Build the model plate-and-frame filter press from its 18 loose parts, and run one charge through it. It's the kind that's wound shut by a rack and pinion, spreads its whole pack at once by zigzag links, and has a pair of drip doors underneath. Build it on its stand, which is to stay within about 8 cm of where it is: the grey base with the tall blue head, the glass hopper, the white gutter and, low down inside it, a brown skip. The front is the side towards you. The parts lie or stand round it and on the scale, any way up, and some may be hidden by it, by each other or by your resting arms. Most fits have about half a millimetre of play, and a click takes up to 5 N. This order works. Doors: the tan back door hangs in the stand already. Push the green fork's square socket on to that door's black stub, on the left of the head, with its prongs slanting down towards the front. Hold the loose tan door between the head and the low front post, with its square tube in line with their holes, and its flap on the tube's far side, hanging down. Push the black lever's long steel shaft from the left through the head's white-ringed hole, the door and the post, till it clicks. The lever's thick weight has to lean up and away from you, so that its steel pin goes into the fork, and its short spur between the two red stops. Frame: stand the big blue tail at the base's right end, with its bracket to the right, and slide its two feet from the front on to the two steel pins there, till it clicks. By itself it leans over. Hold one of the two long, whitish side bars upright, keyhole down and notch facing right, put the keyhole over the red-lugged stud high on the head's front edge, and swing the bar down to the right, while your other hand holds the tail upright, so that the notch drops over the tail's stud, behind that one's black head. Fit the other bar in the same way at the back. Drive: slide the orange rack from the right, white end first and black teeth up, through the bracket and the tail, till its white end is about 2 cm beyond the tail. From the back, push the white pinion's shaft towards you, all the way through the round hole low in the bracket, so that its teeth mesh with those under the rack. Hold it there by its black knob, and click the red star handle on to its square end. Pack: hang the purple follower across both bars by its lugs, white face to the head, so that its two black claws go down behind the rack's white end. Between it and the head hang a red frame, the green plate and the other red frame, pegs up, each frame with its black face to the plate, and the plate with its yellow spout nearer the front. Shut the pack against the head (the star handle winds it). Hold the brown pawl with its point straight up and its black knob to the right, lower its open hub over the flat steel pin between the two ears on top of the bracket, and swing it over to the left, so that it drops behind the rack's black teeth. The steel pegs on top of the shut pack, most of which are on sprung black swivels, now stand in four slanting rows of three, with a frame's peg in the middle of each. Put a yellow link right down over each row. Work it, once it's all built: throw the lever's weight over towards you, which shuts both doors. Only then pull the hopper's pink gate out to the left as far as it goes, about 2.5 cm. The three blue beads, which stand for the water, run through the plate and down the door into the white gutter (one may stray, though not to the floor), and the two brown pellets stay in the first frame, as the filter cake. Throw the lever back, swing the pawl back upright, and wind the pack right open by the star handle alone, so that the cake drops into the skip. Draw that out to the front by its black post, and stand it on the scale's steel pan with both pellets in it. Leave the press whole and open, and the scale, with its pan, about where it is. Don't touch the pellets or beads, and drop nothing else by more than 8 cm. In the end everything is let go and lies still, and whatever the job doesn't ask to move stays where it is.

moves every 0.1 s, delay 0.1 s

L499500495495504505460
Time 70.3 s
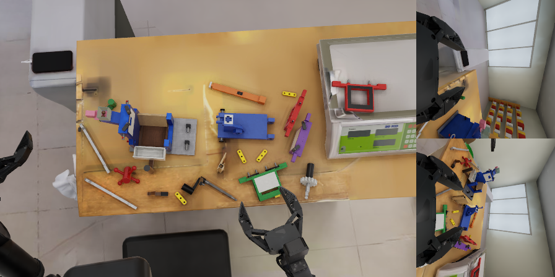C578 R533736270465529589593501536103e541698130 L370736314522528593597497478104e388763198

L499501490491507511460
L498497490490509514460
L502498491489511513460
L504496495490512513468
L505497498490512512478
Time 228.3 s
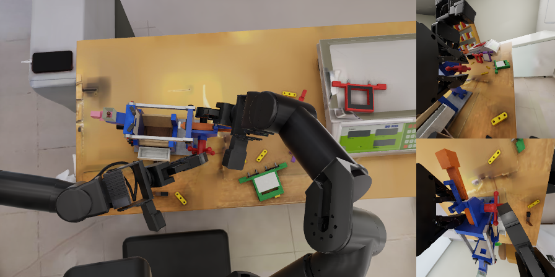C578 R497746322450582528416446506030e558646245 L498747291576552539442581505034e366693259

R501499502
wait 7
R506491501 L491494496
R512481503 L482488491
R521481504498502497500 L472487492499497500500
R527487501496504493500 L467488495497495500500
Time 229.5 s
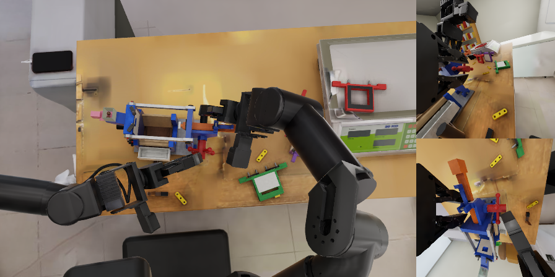C578 R501742323451583527415447506030e558645244 L493744290575552541442581504034e361692256

R529490499495504492500 L464489498496494500500
R518493500497502495500 L477492499498497500500
R521494500498502495511 L477494500498497499500e479503480
R529493496497503495511e504500495 L470494500498496499500e474504474
R535490497497504494508e506500495 L463495502497495499500
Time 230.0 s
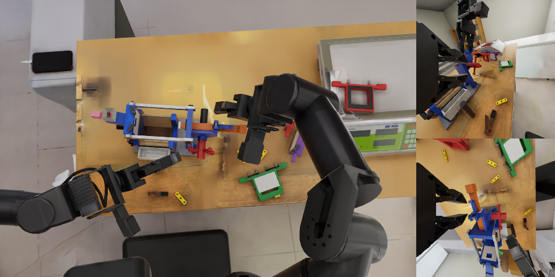C578 R513738322462589524410458514035e556642243 L478739290572553545443582496034e349690246

R522493499498502497500 L476497500497497500500
R521494499498502497500 L476495503498497500500
R528495496497502496500 L471494501498497500500
R535493496496503495500 L463493505498496499500
R524495498498502497500 L475495503499497500500
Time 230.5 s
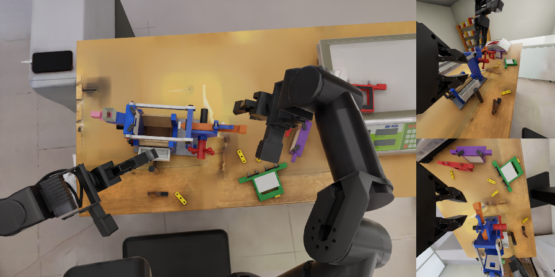C578 R527735320469593520408466519040e557642242 L463736291570554547444582489034e338689232

R523497498498502497500 L475494505499496500500
R529497494497502496500 L471494502498497499500
R535496495497503494500 L464493506498496499500
R523498496498502496500 L474495506499496500500
R523499496497502497500e505506502 L475495505499496500500
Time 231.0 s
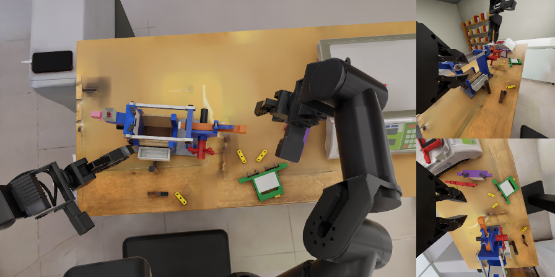C578 R541733318477596517407473524040e557642242 L449733293567555550446582483034e331689218

R529500493496502496500e506509503 L471495503498497499500
R534501494496503495500 L463494507498495499500
R522501496498502497500 L474496505498496500500
R522504494497502496500 L475495504498497500500
R527507490496503495500 L471494504498497499500
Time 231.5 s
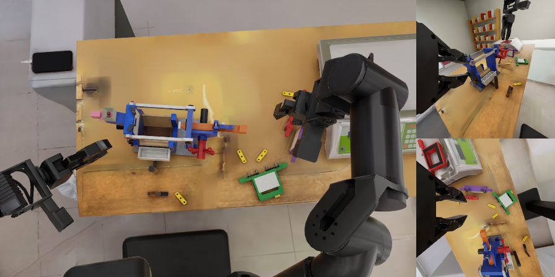C578 R554732315484598512406481528040e559645244 L435731295565556552448582477034e328689206

R533509489495503494500 L463494508498495499500
R522506492496502496500 L475496504499497500500
R516513492496503496500 L475496504499497499500
R517521488495503494500 L471495504498496499500
R519526485494503493500 L463495508498494499500
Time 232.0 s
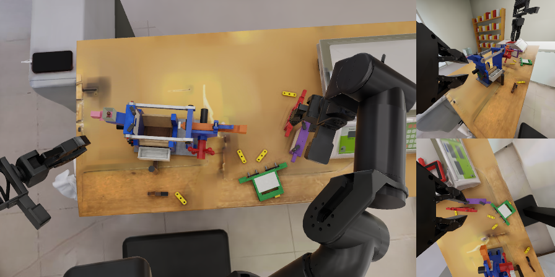C578 R566737311494600506406492534040e559647245 L421728298562556555451582471034e327690197

R512518489495502496500 L477496504499497500500
R504515494497501498500 L476496504498497500500
R501515497 L471495504498496499500
R500517496 L466494507499495499500
R500513497 L476496503499497499500
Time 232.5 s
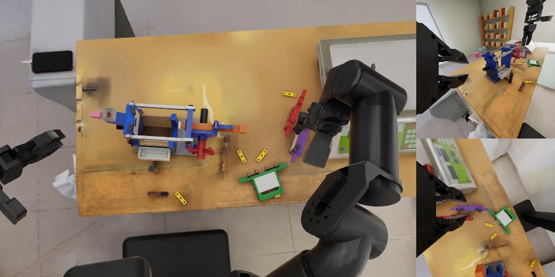C578 R570746308500600501407500536040e559649247 L405726301559557558455582465034e327691190

R499506498 L481497503498497499500e500494494
R499502500 L483498502498496499500e500494494
L485504500497497499500
L488504500497498499500
L491501501498498500500
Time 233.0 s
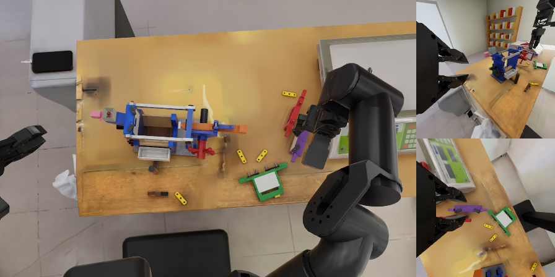C578 R570748307500600500407500536040e560649247 L396724303556557561459582461034e327690187

L494500500
L495500499499499499500
L495500500
L495500500499499500500
L496500500
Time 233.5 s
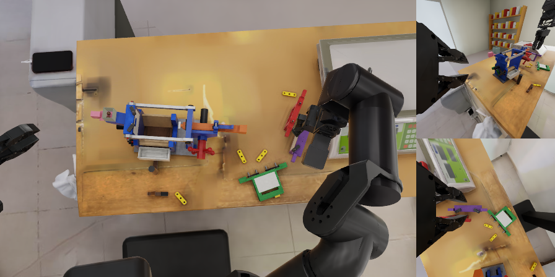C578 R570748307500600500407500536040e560649247 L392724304554557561462582458034e327690186

L497500499500499500500
hold
hold
L502501499
L502501499
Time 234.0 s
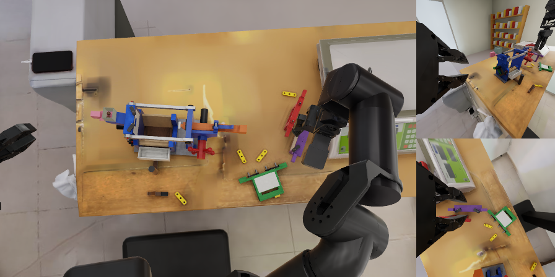C578 R570748307500600500407499536040e560650247 L390723304553557562462582457034e327690185

L502501499
L502501499
L502501499
L502501499
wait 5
R500508500
R500514500
R499514498
R499512499
R499510499
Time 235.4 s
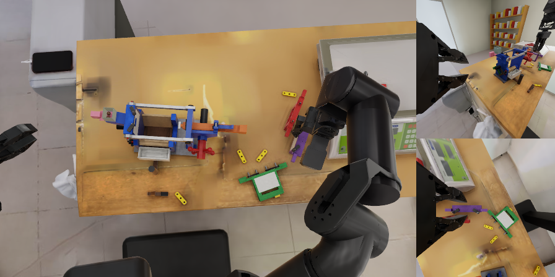C578 R570753307500600501407500536040e561651247 L390724303553557562462582457034e327690185

R499509498
R499507499
R499507499
R499505499
R500505499
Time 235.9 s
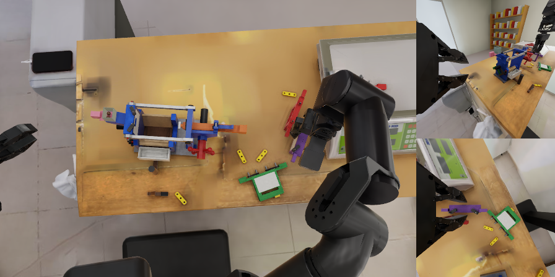C578 R570756307500600501407499536040e561652248 L390724303553557562462582457034e327690185

R500505500
R500505499
R499502499499500500460
R499501499499500500460
R499500500500500500469
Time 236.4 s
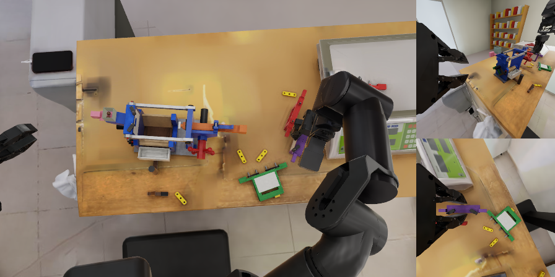C578 R570758307500600500407500536028e561653248 L390724303553557562462582457034e327690185

R499500500500500500476
R500500500500500500476
R500500500500500500476
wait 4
R500488500
R500476500
R502458499502499499490
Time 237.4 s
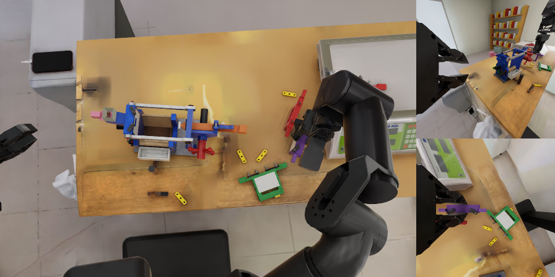C578 R570756307499600500407499536025e561652247 L390724303553557562462582457034e327690185

R503448496504498499490
R491444495504497499490
R479446495504496500490
R468451495503496500490
R464456495502496499490
